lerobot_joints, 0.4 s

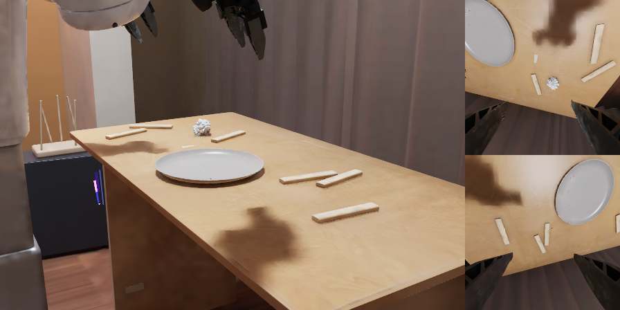R joints -43 -17 61 -119 -11 -42 89, 411 -262 304, 39 15 -91, 12 97 21, 81. L joints 44 -17 -61 -120 12 -40 -89, 414 269 306, 41 -11 -91, -15 97 -18, 81. Camera -84 -1067 370, 47 84 -27, 87 -49 -1
{"right_j1.pos": -42.7, "right_j2.pos": -17.4, "right_j3.pos": 60.6, "right_j4.pos": -119.2, "right_j5.pos": -10.6, "right_j6.pos": -42.0, "right_j7.pos": 88.6, "right_grip.pos": 100, "left_j1.pos": 44.3, "left_j2.pos": -16.6, "left_j3.pos": -61.2, "left_j4.pos": -120.5, "left_j5.pos": 12.0, "left_j6.pos": -40.1, "left_j7.pos": -88.8, "left_grip.pos": 100}

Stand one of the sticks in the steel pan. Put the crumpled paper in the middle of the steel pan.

{"right_j1.pos": -21.8, "right_j2.pos": -14.2, "right_j3.pos": 38.6, "right_j4.pos": -120.6, "right_j5.pos": -10.1, "right_j6.pos": -45.5, "right_j7.pos": 89.4, "right_grip.pos": 100, "left_j1.pos": 22.5, "left_j2.pos": -14.0, "left_j3.pos": -38.6, "left_j4.pos": -120.6, "left_j5.pos": 9.9, "left_j6.pos": -45.8, "left_j7.pos": -89.5, "left_grip.pos": 100}
